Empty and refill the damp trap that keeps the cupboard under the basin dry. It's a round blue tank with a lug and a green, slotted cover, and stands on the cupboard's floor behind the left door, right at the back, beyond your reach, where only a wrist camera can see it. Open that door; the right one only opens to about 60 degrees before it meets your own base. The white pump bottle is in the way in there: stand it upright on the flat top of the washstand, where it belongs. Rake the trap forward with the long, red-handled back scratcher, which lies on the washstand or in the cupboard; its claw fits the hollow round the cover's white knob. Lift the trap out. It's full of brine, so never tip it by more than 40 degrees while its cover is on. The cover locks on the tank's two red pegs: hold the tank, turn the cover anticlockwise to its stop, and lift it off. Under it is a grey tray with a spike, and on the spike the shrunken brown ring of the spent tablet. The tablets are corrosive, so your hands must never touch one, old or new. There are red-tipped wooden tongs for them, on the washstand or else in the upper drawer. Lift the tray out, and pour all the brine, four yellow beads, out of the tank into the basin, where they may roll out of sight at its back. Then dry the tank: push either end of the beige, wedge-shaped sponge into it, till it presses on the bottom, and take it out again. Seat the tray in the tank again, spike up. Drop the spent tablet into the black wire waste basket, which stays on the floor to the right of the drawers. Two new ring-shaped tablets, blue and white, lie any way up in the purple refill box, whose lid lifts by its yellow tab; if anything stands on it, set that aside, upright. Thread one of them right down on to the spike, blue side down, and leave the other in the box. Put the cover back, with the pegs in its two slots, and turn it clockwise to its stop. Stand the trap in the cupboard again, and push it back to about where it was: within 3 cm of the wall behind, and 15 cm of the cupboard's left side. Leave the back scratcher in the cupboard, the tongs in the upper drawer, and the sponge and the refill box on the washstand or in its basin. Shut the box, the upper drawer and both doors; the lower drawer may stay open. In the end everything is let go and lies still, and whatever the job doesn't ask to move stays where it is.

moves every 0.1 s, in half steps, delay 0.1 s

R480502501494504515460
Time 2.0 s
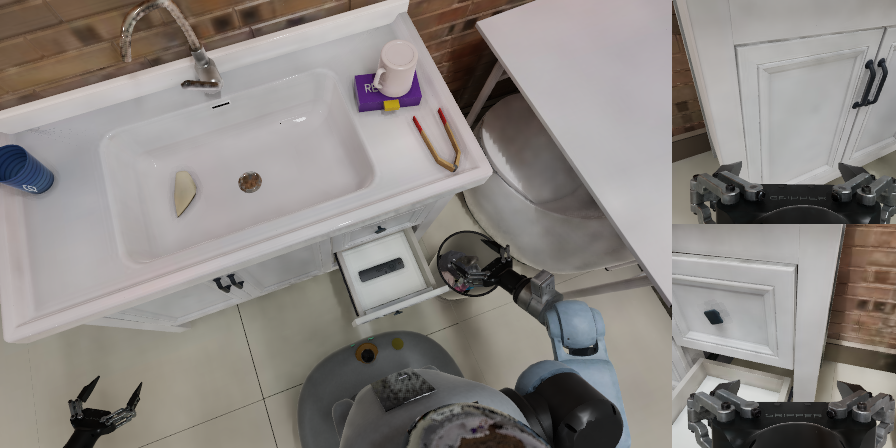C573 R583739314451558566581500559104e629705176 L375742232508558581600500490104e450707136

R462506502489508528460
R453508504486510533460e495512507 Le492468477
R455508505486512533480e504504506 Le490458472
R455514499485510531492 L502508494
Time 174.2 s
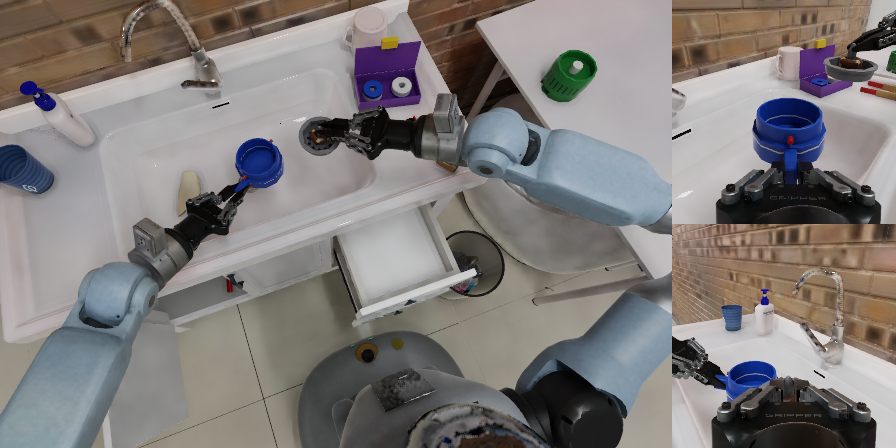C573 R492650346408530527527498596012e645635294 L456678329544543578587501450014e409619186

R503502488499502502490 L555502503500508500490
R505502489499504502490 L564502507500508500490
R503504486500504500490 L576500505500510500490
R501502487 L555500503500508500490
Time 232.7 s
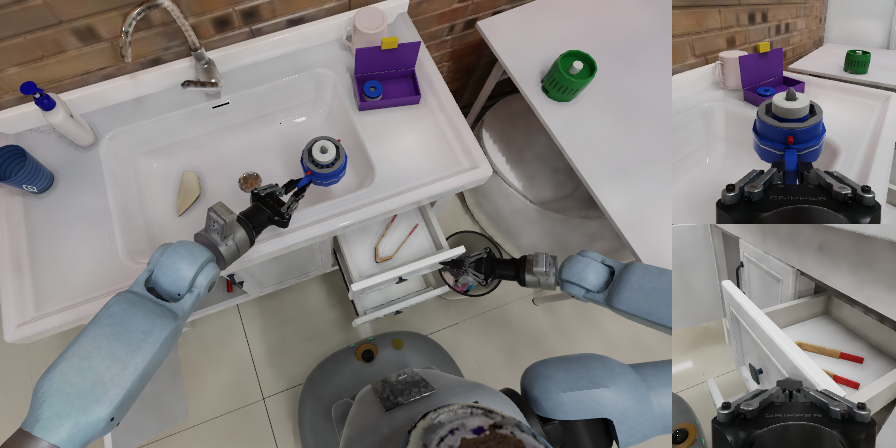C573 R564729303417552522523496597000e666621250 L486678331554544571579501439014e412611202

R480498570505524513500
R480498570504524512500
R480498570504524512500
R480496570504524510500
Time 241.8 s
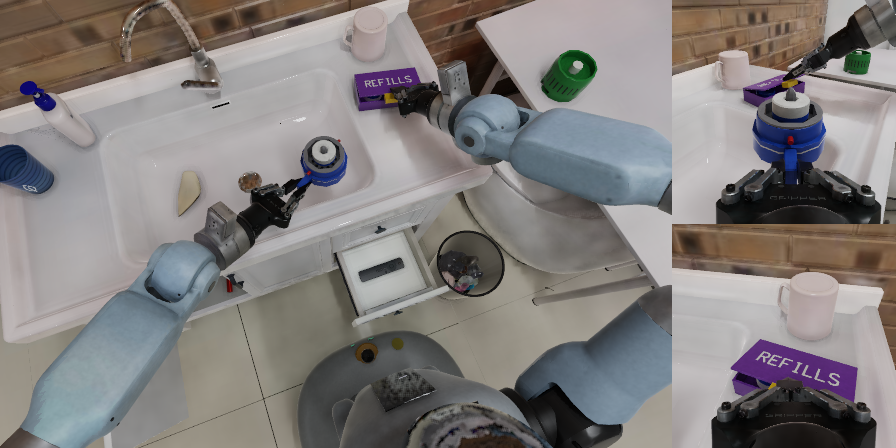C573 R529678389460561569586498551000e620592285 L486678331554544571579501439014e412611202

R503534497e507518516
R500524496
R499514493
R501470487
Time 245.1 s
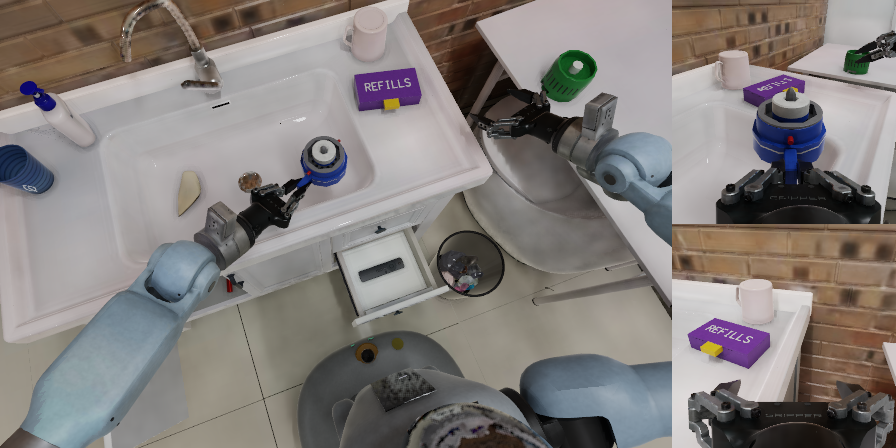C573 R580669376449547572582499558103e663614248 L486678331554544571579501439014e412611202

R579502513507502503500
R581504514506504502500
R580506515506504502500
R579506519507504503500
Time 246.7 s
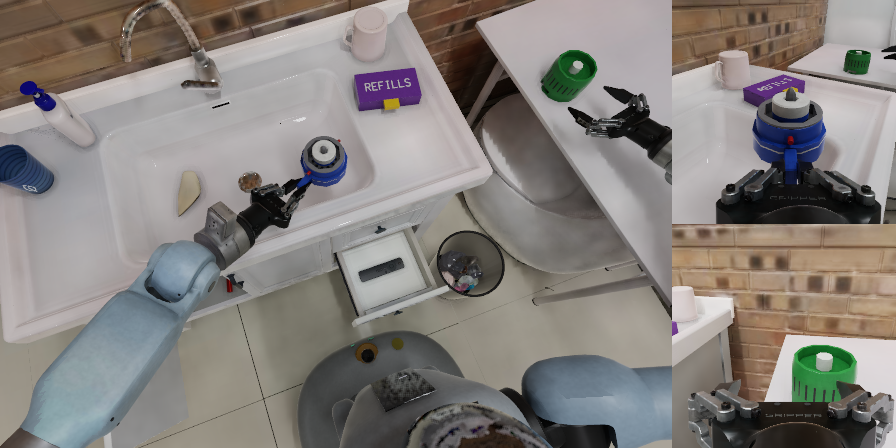C573 R636676386450530581585499552103e666620244 L486678331554544571579501439014e412611202

R537500509
R537504509504502502500
R531500508
R526502506
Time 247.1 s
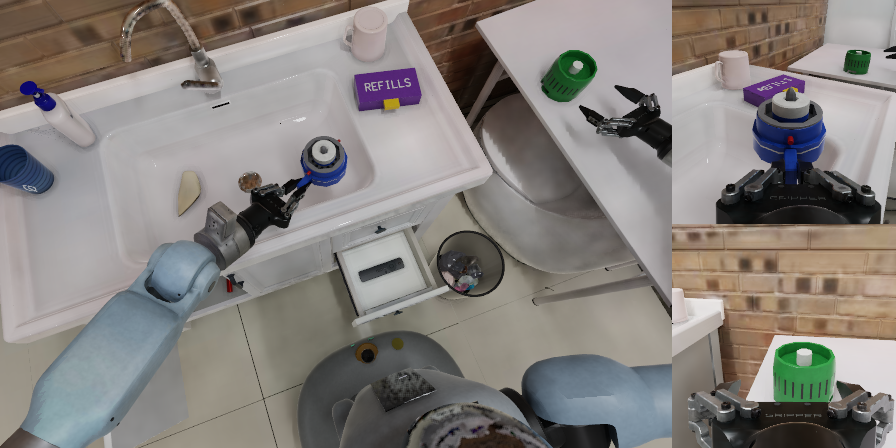C573 R643677388451528583586499551103e667623246 L486678331554544571579501439014e412611202

R522498505
R517498505
R516500504502502501500
R516500504
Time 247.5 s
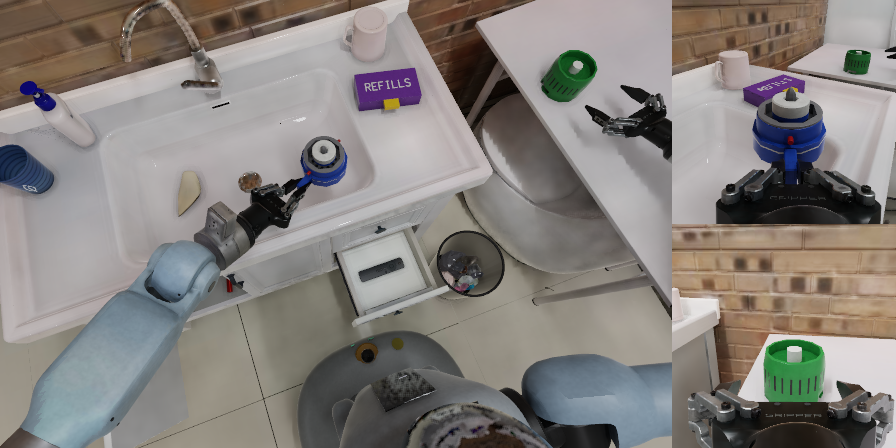C573 R647678388451527583586499551103e667624247 L486678331554544571579501439014e412611202

R514500503
R514498503
R509498504
R506498502
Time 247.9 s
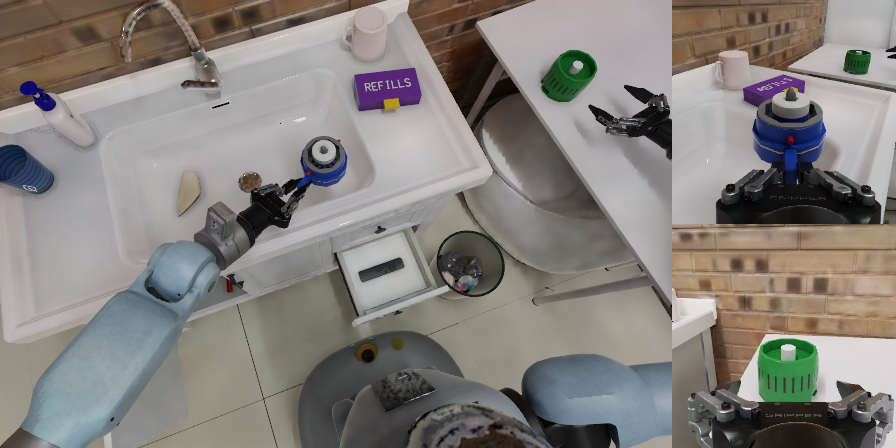C573 R649678389451527583586499551103e668625247 L486678331554544571579501439014e412611202

hold
hold
R486508524
R470518548502500501500
R461524560
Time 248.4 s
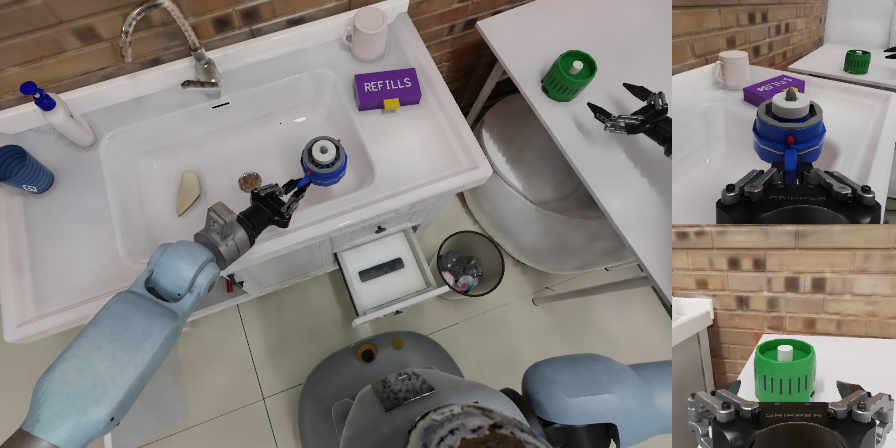C573 R647679392452527583586499550103e668627249 L486678331554544571579501439014e412611202

R479512537
R480508537
R475516550501498498500
R465522555
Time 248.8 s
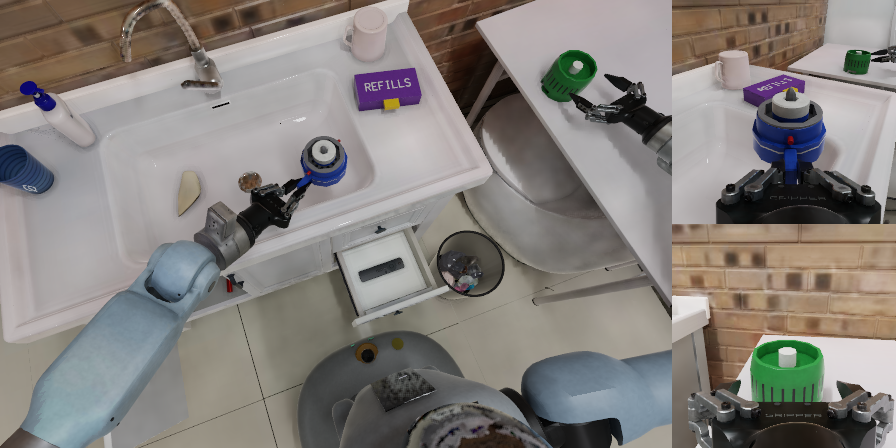C573 R641683401451527583586499551103e669636255 L486678331554544571579501439014e412611202

R482510540
R490502530
R489504528
R492500519502500501467
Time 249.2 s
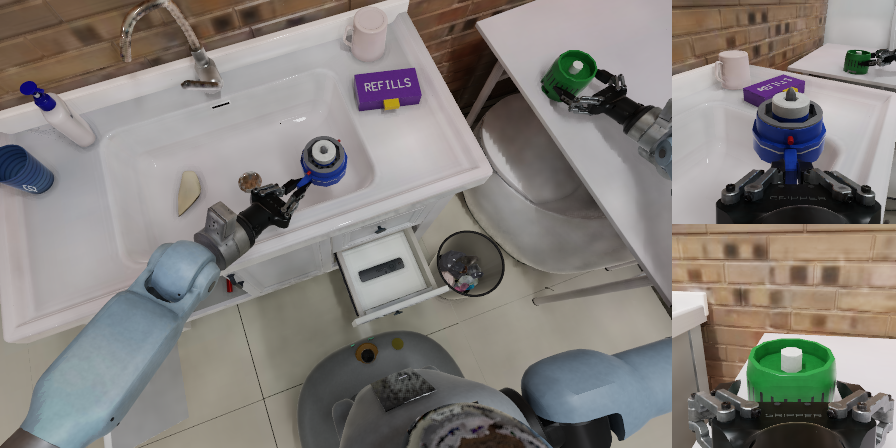C573 R636687409450527582585499552103e669646261 L486678331554544571579501439014e412611202

R499496508502500501467
R503496503502500501475
R499496502502500501478
R500496500500500500478
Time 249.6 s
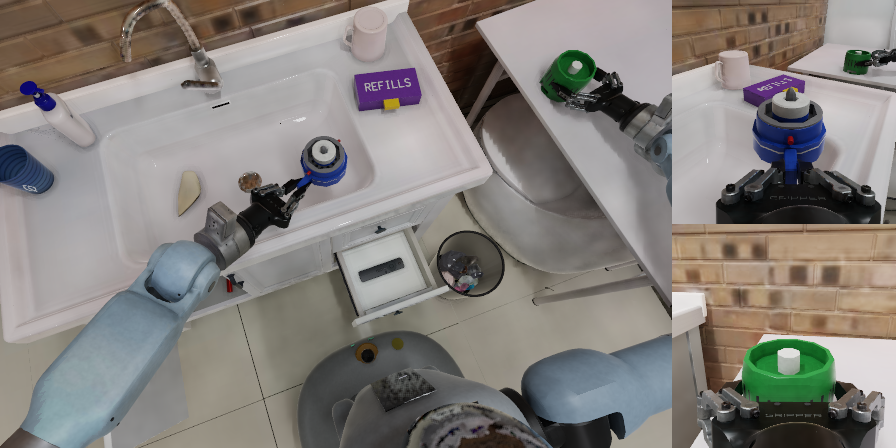C573 R636687410450526583585499552093e668648262 L486678331554544571579501439014e412611202

R500496500500502500478
R500480500
R497466501
R499454502
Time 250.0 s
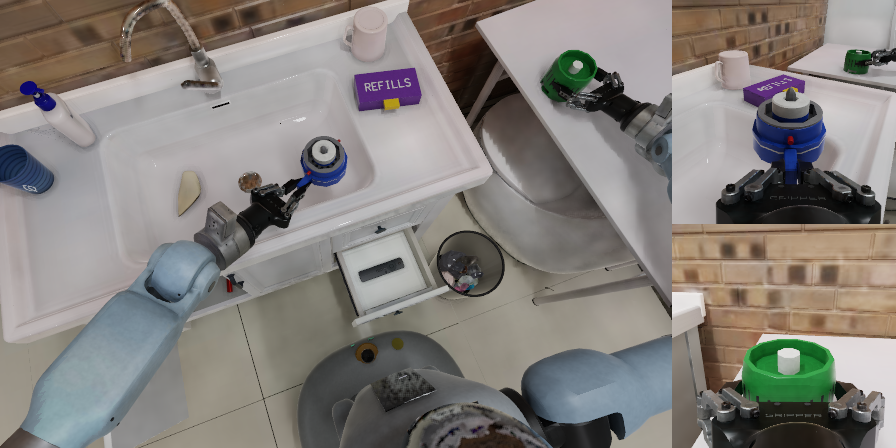C573 R636686410451527583586500551093e668647262 L486678331554544571579501439014e412611202

R497452501
R497470501
R496484500
R497494501
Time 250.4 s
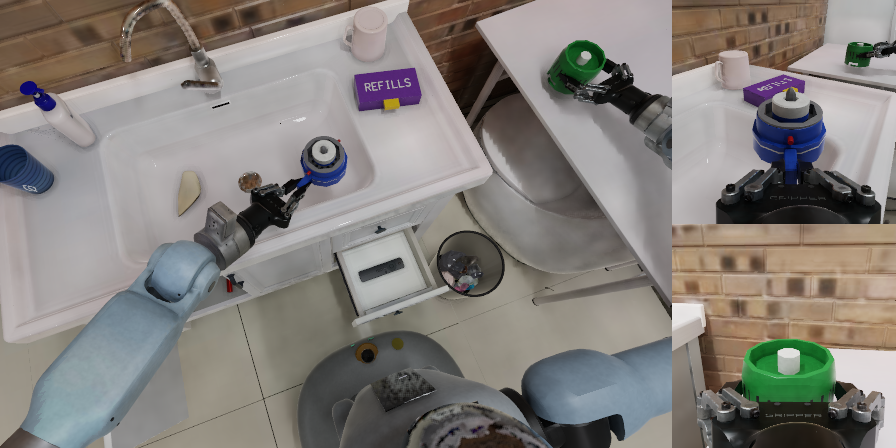C573 R636680410451526583586499551093e669646261 L486678331554544571579501439014e412611202

R497496501
R497494501
R497494501
R499494502
R499494502
R497494501
R499492502
R499492502
R499492502
R500494500
R500494500
R500494500
R500496500
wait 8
R467466486500492500490
R437432474500486500490
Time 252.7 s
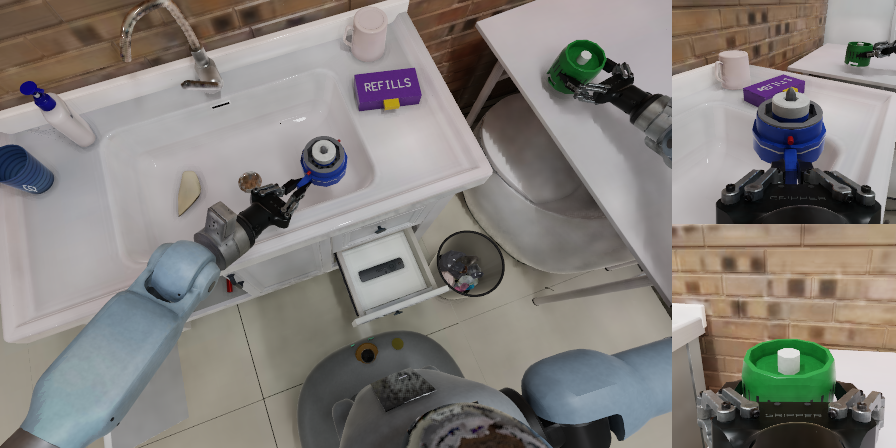C573 R635679410450527582585499552093e669645260 L486678331554544571579501439014e412611202

R422410468502484501490
R421416466502484501490
R416426463500482500490
R414428463500482500490
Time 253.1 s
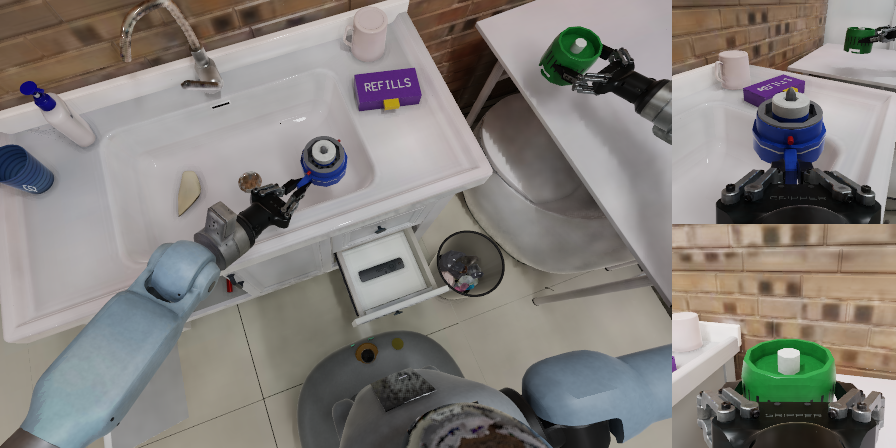C573 R621663403441526577579500561093e669641257 L486678331554544571579501439014e412611202

R422450464500484500490
R429470467502484501490
R433486468500486500490
R456492480500492500490
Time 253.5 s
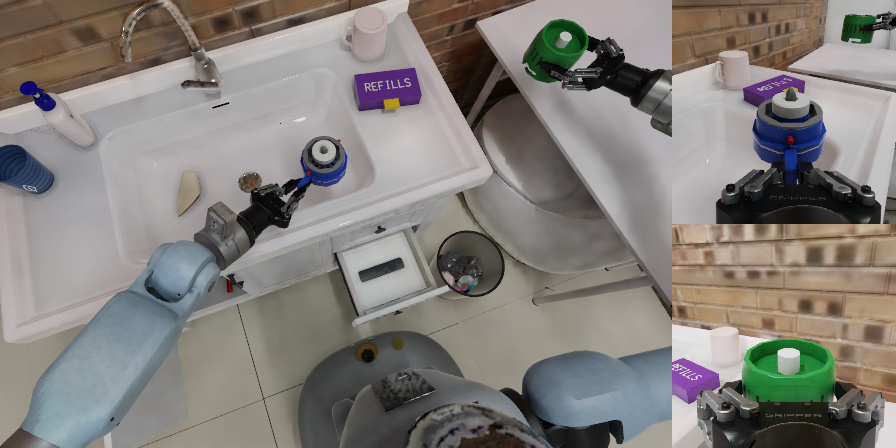C573 R606654396433526570572500570093e669640256 L486678331554544571579501439014e412611202

R455492477501490498490
R447492472501488498490
R432488466500484500490
R455496477500490500490
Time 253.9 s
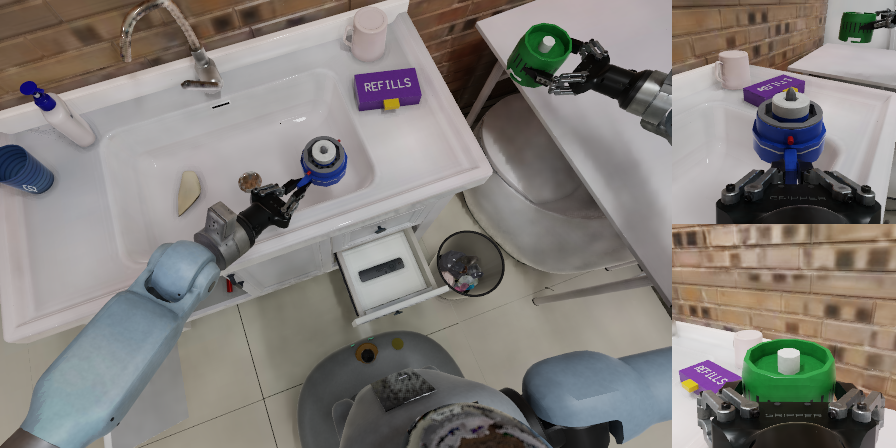C573 R596652391428526564566499575093e669640256 L486678331554544571579501439014e412611202

R456494480500490500490e498498504
R446494474498488499490
R432492466498486499490
R455498477500490500490
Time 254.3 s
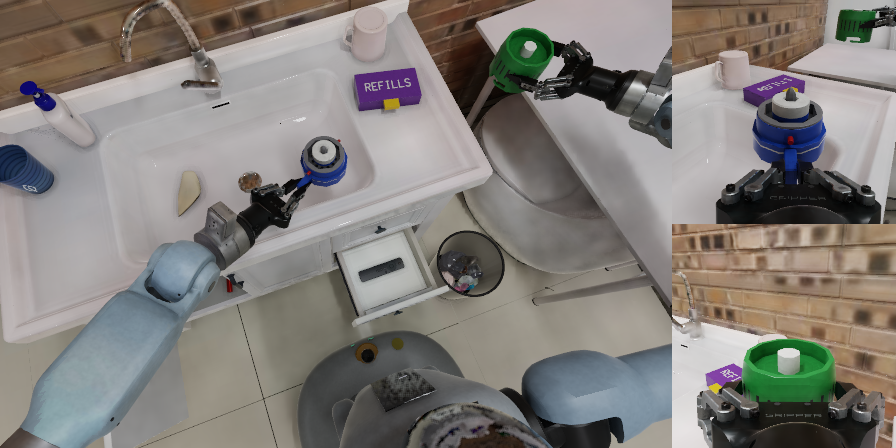C573 R585650386423526558560499580093e669641258 L486678331554544571579501439014e412611202

R455496477500490500490
R444496473500488500490
R430490465500484500490
R456496476500490500490
